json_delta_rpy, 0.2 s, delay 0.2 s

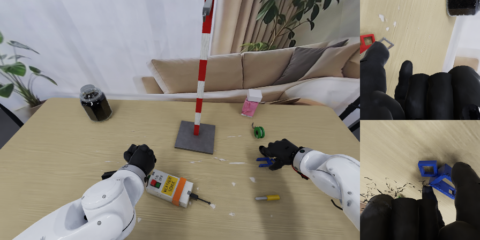R 487 -370 21, -1 26 -97, -100 -4 0, 41, tips 3 -122 207, 15 -166 198, -4 -128 129, 4 -129 100, 23 -132 101. L 423 146 114, 18 49 -86, 93 -36 -1, 31, tips -17 140 196, -5 173 188, -21 139 96, -6 135 87, 10 128 81. Camera 161 -12 621, 68 1 -74, 0 -100 -1

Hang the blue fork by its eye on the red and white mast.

{"right": {"position": {"x": 0.0, "y": 0.2, "z": -2.8}, "grip": 0.46}, "left": {"grip": 0.37}}
